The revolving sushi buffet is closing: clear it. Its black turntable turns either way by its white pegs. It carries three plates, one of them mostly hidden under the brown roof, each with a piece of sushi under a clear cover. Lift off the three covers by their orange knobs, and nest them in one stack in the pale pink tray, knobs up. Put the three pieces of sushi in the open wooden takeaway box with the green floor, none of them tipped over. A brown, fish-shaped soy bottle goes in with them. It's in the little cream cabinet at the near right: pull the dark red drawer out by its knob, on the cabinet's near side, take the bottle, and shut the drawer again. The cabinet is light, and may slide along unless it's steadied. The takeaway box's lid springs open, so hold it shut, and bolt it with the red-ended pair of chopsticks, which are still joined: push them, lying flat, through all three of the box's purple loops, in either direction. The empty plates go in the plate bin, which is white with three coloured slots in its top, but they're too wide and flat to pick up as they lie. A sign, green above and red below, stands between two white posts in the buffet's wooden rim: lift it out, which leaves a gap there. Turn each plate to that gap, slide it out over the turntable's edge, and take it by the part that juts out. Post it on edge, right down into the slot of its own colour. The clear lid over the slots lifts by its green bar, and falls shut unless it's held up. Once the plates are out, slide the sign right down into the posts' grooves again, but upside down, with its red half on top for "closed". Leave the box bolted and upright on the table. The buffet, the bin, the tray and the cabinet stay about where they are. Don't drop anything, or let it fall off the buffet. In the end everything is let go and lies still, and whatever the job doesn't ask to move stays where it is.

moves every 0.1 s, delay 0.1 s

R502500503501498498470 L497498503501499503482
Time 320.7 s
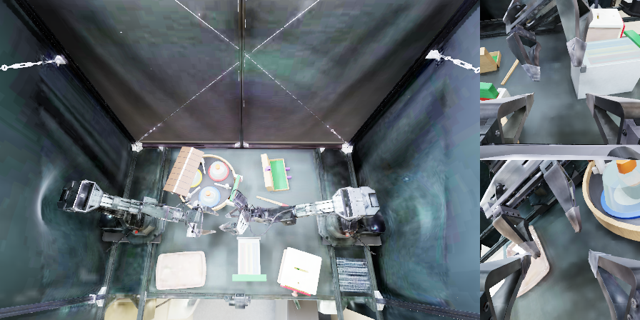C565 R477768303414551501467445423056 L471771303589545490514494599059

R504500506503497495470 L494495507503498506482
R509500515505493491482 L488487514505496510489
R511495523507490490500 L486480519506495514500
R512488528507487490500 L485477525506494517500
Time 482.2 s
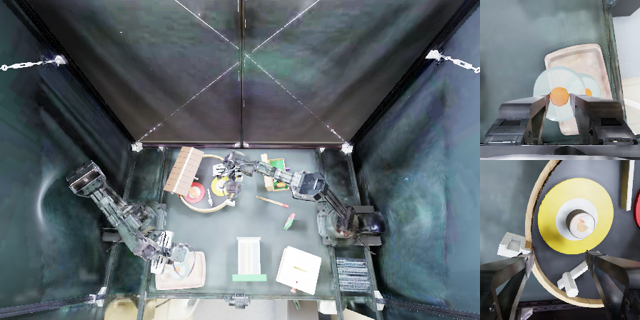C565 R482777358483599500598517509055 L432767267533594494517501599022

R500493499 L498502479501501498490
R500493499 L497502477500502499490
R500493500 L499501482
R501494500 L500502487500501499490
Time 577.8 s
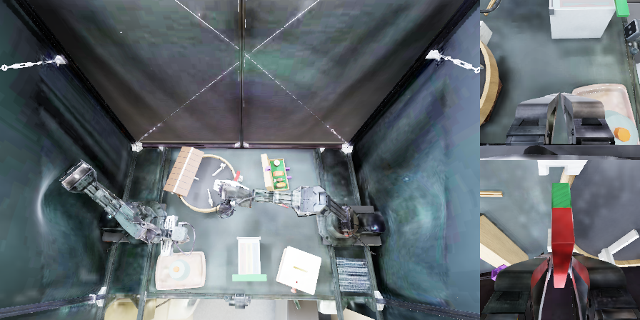C565 R491772348509589544596504473013 L444764285558581497503501600000

R502504500
R502504500
R502504500
R502504500
R502503500
R502503500
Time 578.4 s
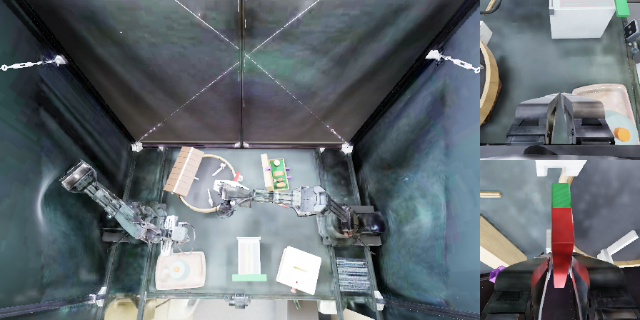C565 R491773348509589544596504472013 L444764285558581497503501600000

R501502500
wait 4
R500501500
R500503500
R500506500
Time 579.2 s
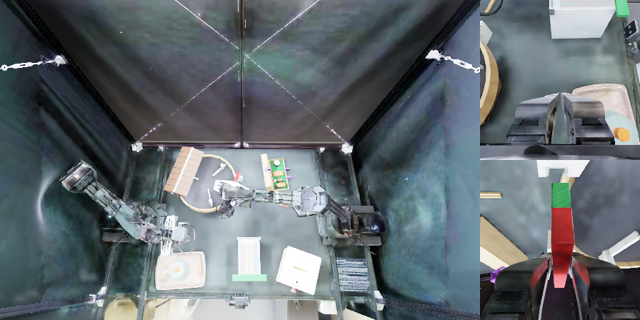C565 R491774348510589544596503472013 L444764285558581497503501600000

R500508500500500499490
R501507500
R501509500499500498490
R501510500499500497490
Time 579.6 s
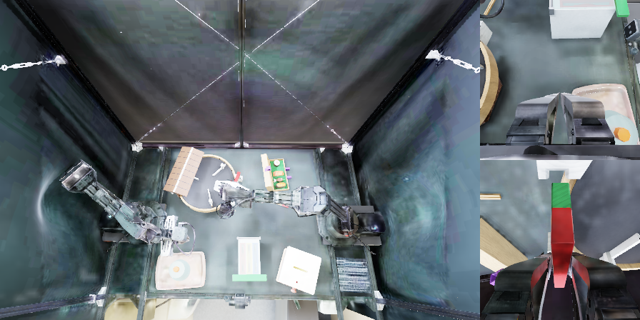C565 R492775348510589544596503472013 L444764285558581497503501600000

R500511500
R500514500500499497490
R500516500500499497490
R501516501501499497490
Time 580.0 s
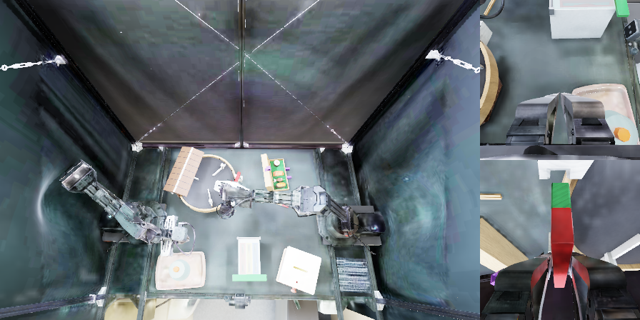C565 R492776348510589544596503472013 L444764285558581497503501600000

R501516501502500498490
R502515500503500498490
R502513501504500498490
R502512501505500497490
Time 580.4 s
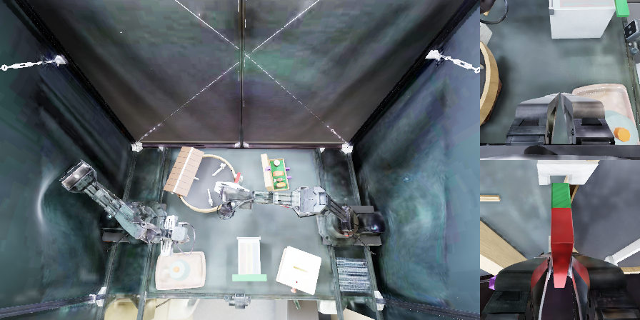C565 R492778348510587547596504472013 L444764285558581497503501600000

R501511502506500497490
R501511501506500497490
R500513501506500496490
R501516501504500496490
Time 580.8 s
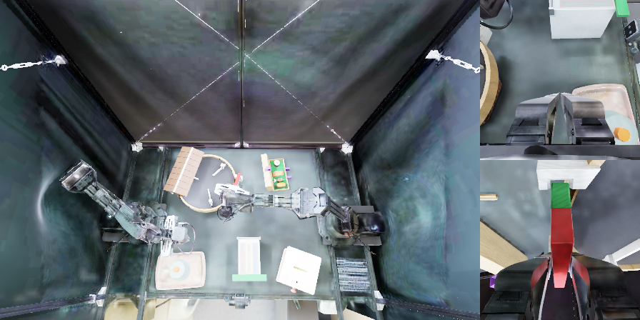C565 R492779347511585552596505472013 L444764285558581497503501600000

R501518501503500496490
R501517501502500496490
R501518501502500496490
R501519501502500497490
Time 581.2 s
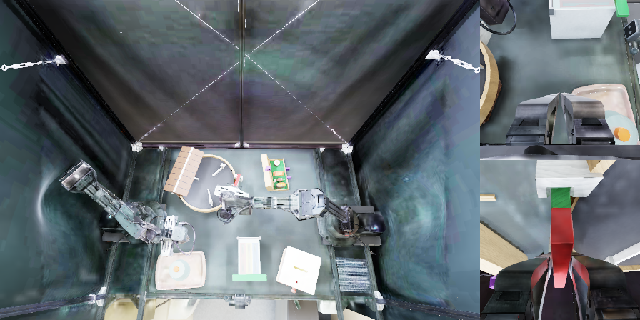C565 R492780347512583554596504472013 L444764285558581497503501600000

R501520501502500497490
R501519501502500497490
R501519501502500496490
R501517501501500497490
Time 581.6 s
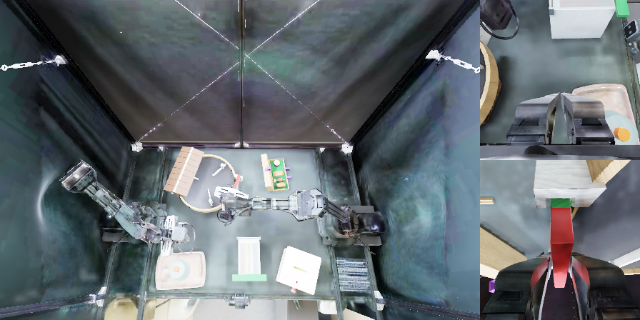C565 R492783347512582556596504472013 L444764285558581497503501600000

R502515501501500497490
R502513501
R501512501
R502512501
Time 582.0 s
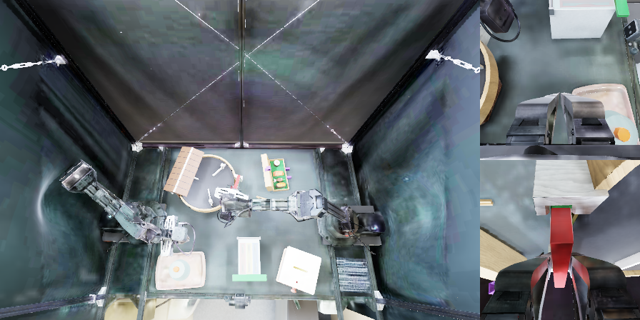C565 R492784347512581557596505472013 L444764285558581497503501600000

R501512500
R502512501
R501512501
R502512501
R501512500500500497490
R502511501
R500500500500500500490
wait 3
L502501505
L504500511500499501500
R500501500500500500522 L508501522
R500501500500500500522 L512500530
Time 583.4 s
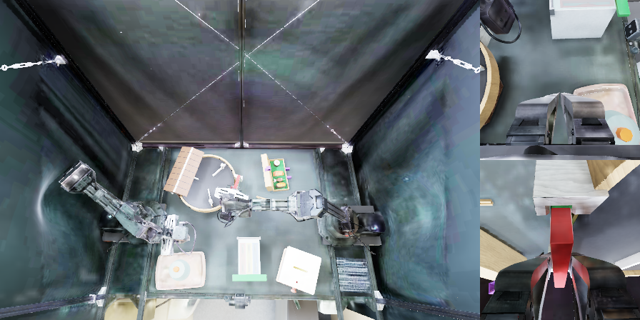C565 R492784347512581557596505473024 L446764289558582497505500600000

R500501500500500500517 L515499536499497500500
L515500538499496501500
R501492500 L515501539499496501500
R501483500 L517500538498497501500
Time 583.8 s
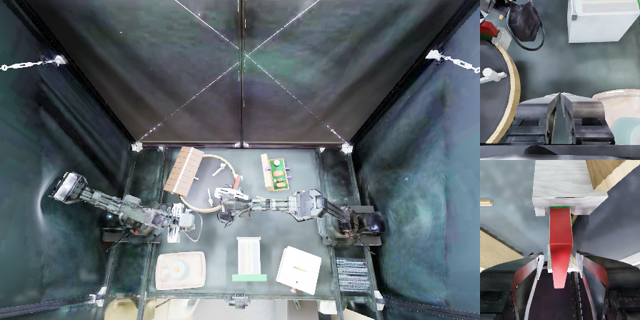C565 R492784347512581557596505473034 L450765301557582499503499600000

R501470500 L517499536498497501500
R500456499 L516499535498496500500
R498459499 L513498524498497500500
R502463492498496502500 L513498526498497500500
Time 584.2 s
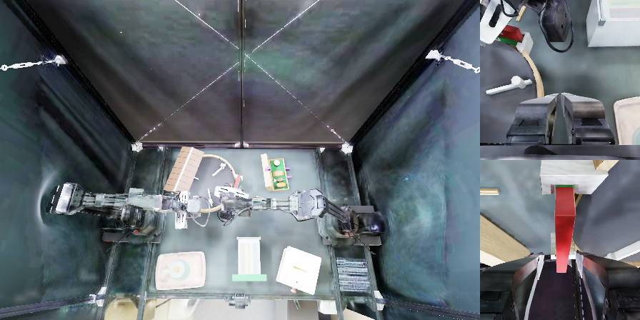C565 R492776347514581557596503472034 L455765313556583500500499600000

R506468485497492500500 L515498530
R512475475495488499500 L517498538498497500500
R517487466493484498500 L518497540498496500500
R519496459492482497500 L517497539498497500500
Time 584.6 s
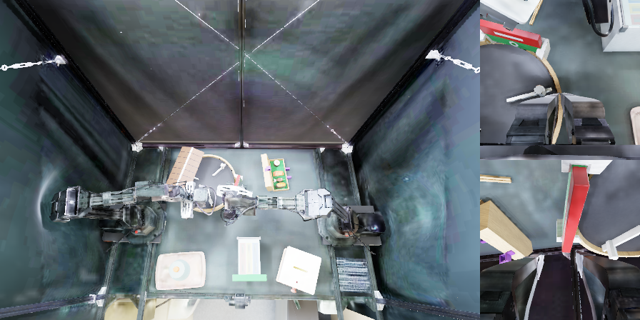C565 R497769341509585553599499485034 L461765326554584501500499600000

R519499458491481497500 L517498538498497500500
R522504466491481497500 L517497539499497499500
R524508473492481497500 L517497539499497499500
R528514485492481497500 L519497537499497499500
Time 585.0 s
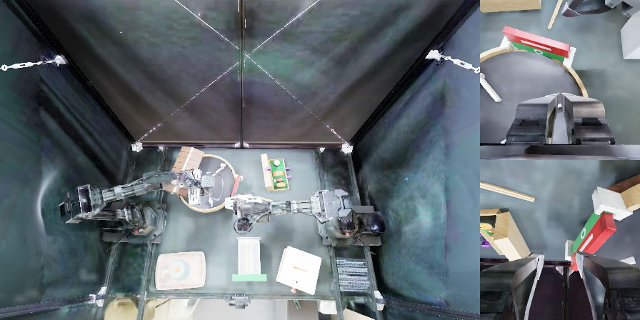C565 R504770331503589546600495504034 L466765338553585501498500600000

R530518492492481496500 L521497534498497500500
R532521498491482496500 L527497528
R534523502491483496500 L532497523
R534525505491484496500 L536497519500498499500
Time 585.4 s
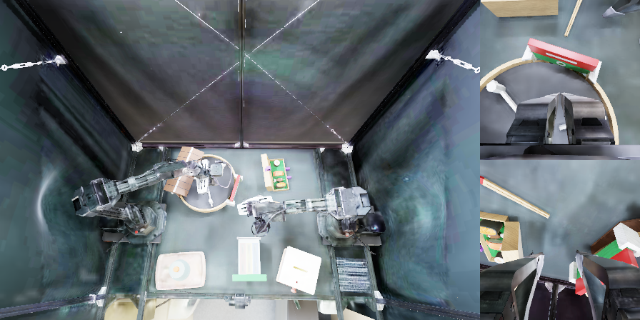C565 R515777330497593536596492528034 L474766348552585501496501600000

R534525504492483496500 L538497516
R534526503492483496500 L540497515
R534526503491483496500 L541496513500499499500
R534527503491484496500 L541497512
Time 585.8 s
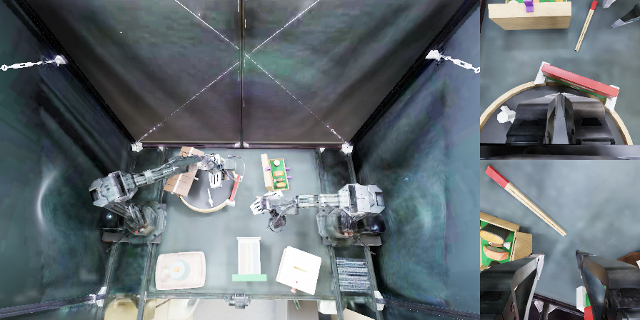C565 R528785332494597524586492551034 L489768355551586503494500600000

R535527504491484495500 L540496512500499499500
R535527502491484495500 L541495512
R535527503491484495500 L540494513500498498500
R536527501491484495500 L540494513
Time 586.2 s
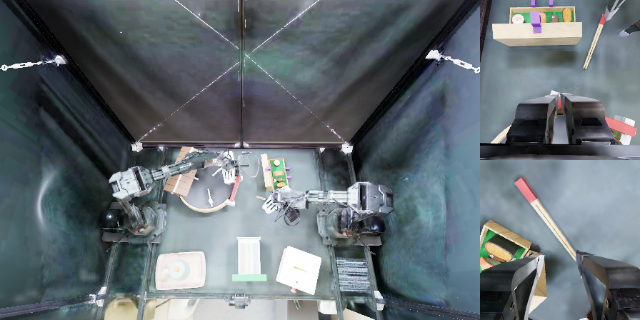C565 R540793333495599513572495569034 L503770361550587503493500600000

R536527500491484495500 L540492512500499499500
R535528496491485495500 L538494513
R534528494492486495500 L536495513500499498500
R527526493493490495500 L529502515
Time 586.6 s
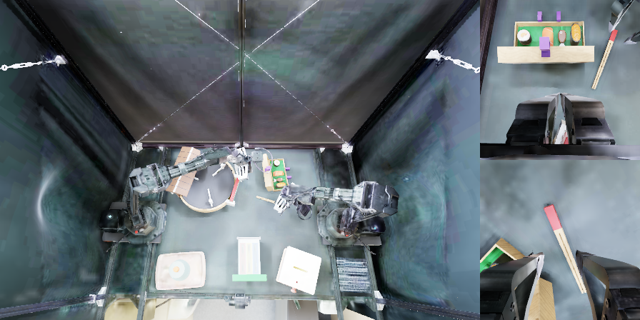C565 R550800333496600505559498581034 L514773365549587504492500600000

R520524494495493496500 L522507517
R512519494497496497500 L515513520
R508516496498498497500 L510516523501499497500
R506512497498499497500 L507517523501498497500
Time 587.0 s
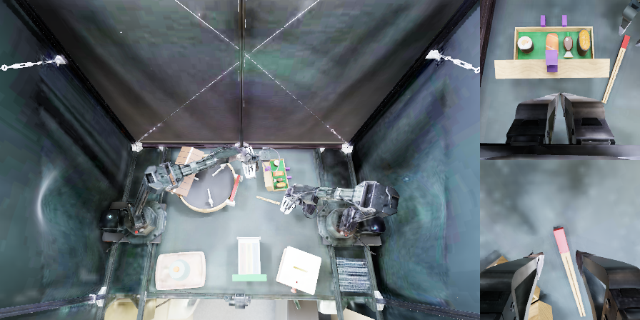C565 R554804332496600502554500584034 L520782370548588503493500600000

R506510496498500496500 L506515520501498497500
R505509497498500496500 L506507514500499496500
R505509497498500496500 L506503509500499496500
R505508497498500497500 L505500508501499496500
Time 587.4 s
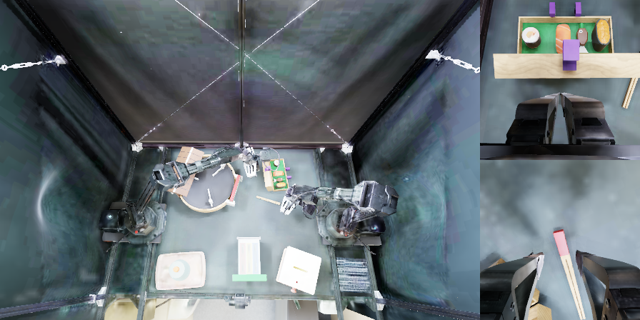C565 R554805332497600502554500584034 L521792374547588503492501600000

R505508497498500497500 L505498506501499496500
R504506498499500497500 L504496506501499496500
R503503498 L503496505500499497500
R502502499 L501493504
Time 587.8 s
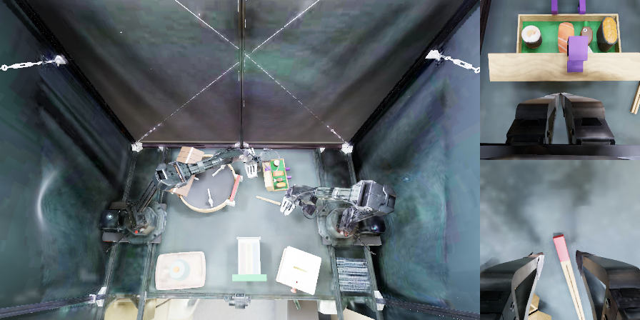C565 R555806332499600501554500584034 L522796375548587504492500600000

L501493504
L502492505501499497500
L503494504501499497500
L502493504
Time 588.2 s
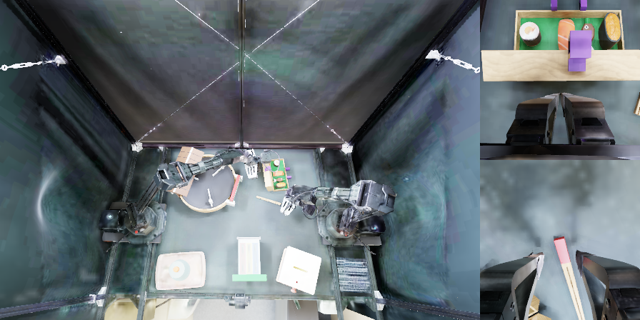C565 R555807332500600500554500584034 L523799375548587504491500600000

L501491503
L500487503
L500487502
L500487502
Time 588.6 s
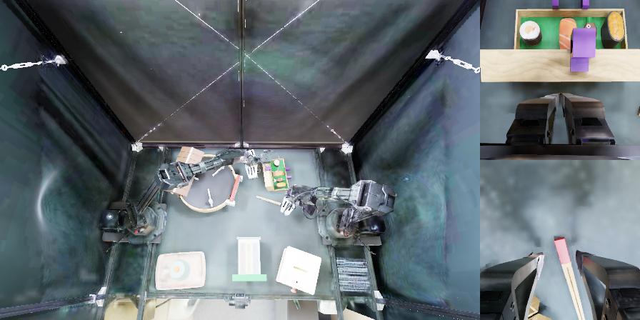C565 R555807332500600501554500584034 L523799375549587504491500600000

L500487502
L500487503
L500488502
L500489503
L501493501
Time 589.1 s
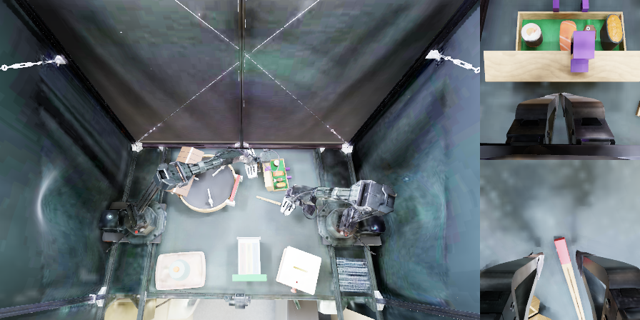C565 R555807332500600500554500584034 L523797376550587505491500600000

L501496500
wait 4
R499501500500499500500
R499503500499497501500
R499505500499496501500
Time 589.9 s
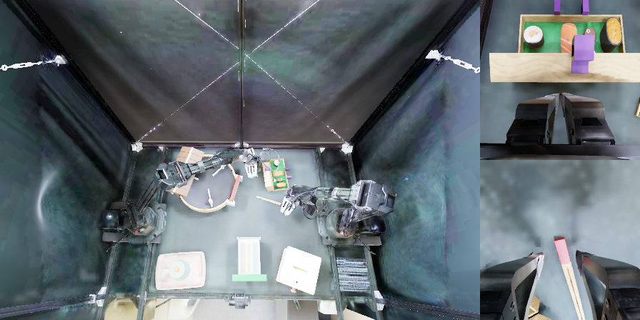C565 R555807332499600500553500585034 L523796376550586505491500600000

R499507500500495501500
R500507500500496500500
R500507500
R500508501
